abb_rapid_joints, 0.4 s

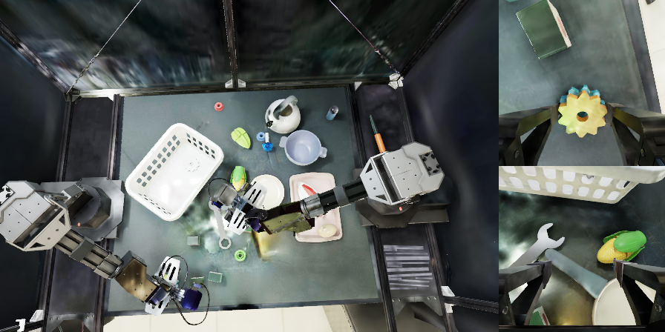R joints 14 19 13 -45 48 74, -2 9 87, 44 40 -80, 81 -57 16, 63. L joints -42 14 29 0 47 -22, -234 220 14, 1 1 -100, -94 35 -1, 51. Camera -180 -27 1003, 30 -1 -96, -5 -100 0
T_ROB_R: MoveAbsJ [14.0,19.4,13.3,-45.1,47.6,74.3], vmax, fine, tool0;
T_ROB_R: g_MoveTo 63.4;
T_ROB_L: MoveAbsJ [-42.0,14.3,29.2,0.3,46.9,-22.1], vmax, fine, tool0;
T_ROB_L: g_MoveTo 51.4;

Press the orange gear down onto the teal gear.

T_ROB_L: MoveAbsJ [-42.3,15.3,28.3,0.3,46.8,-22.4], vmax, fine, tool0;
T_ROB_L: g_MoveTo 64.2;
